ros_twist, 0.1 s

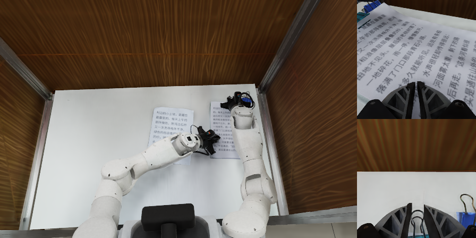R 646 -332 37, 78 -2 -63, -2 -100 0, 15. L 444 -236 10, 29 -74 -61, -93 -37 1, 3. Camera 34 -26 1227, 40 -2 -92, -5 -100 -1

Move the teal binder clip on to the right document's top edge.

right_twist: {linear: {x: -0.013, y: -0.002, z: 0.026}, angular: {x: -0.03, y: -0.78, z: 0.00}}
right_gripper: {position: 0.000}
left_twist: {linear: {x: 0.000, y: 0.000, z: 0.000}, angular: {x: 0.00, y: 0.00, z: 0.00}}
left_gripper: {position: 0.002}
